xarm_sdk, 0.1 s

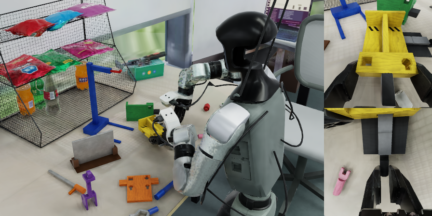R 298 -142 34, 8 27 -96, 91 -41 -4, 14. L 294 -20 39, 79 -31 -52, -38 -93 -2, 70. Camera -261 819 710, 48 -73 -49, -84 -55 0
right.set_servo_cartesian([298.0, -142.0, 34.4, -177.6, -15.9, 65.2])
right.set_gripper_position(141)
left.set_servo_cartesian([294.0, -20.4, 38.7, -177.9, -58.5, -23.9])
left.set_gripper_position(728)

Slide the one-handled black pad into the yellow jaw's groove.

right.set_servo_cartesian([301.8, -134.7, 35.5, -178.0, -16.1, 65.9])
right.set_gripper_position(0)
left.set_servo_cartesian([293.9, -21.3, 38.9, -178.3, -58.6, -23.9])
left.set_gripper_position(299)
